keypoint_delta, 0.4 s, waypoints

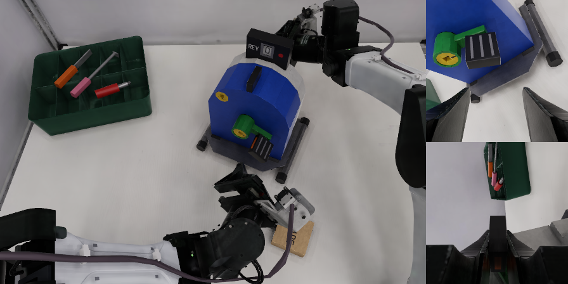R 60 530 529, -86 26 43, 24 96 -11, 16. L 46 569 246, 45 19 88, 63 63 -46, 58. Camera 703, -5 86 50, 100 5 0

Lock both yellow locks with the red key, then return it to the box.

R499502500503512498497488501 L500493504502491505488489503
